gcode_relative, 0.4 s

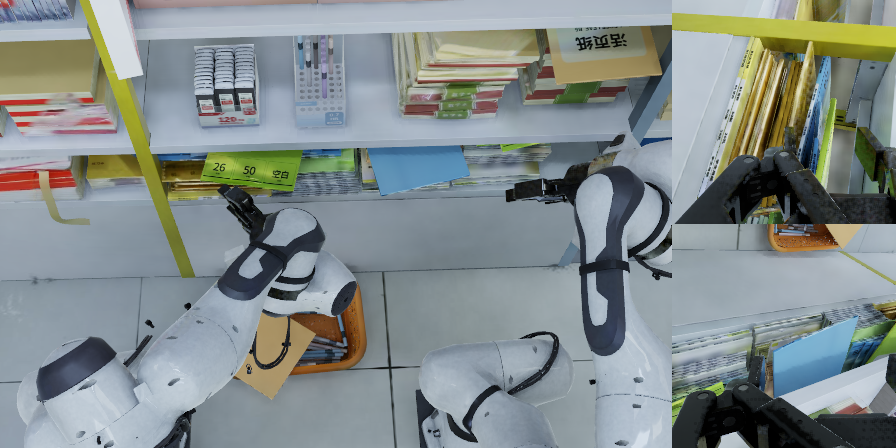R 278 -401 58, 31 53 -79, -20 85 49, 88. L 375 126 -81, 74 61 -28, 17 23 96, 48. Camera -415 -46 1306, 46 -2 -89, -4 -100 0

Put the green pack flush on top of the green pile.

T1 G91 G1 X-14.9 Y-7.1 Z6.2 A4.8 B1.7 C3.6 S87.8
T2 G91 G1 X-10.4 Y-37.8 Z-2.6 A10.5 B-8.5 C-13.9 S48.3
